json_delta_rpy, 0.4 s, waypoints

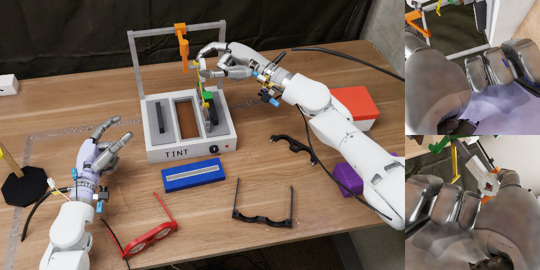R 713 -54 256, 2 95 -31, -100 3 1, 33, tips -63 -140 230, -62 -185 232, -30 -142 132, -9 -144 128, 10 -152 121. L 634 156 155, 30 -95 12, 87 22 -44, 96, tips -69 119 215, -72 234 214, -25 158 120, -4 160 116, 15 165 107. Camera 37 98 885, 59 -13 -79, -22 -98 0

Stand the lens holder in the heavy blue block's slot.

{"right": {"position": {"x": 1.2, "y": -12.6, "z": 0.0}, "rotation": {"roll": 0.5, "pitch": -0.4, "yaw": 0.1}, "grip": 0.00, "thumb": {"thumb_x": -0.1, "thumb_y": 0.2, "thumb_z": 0.0}, "index": {"index_x": 0.2, "index_y": 0.4, "index_z": -0.1}}}
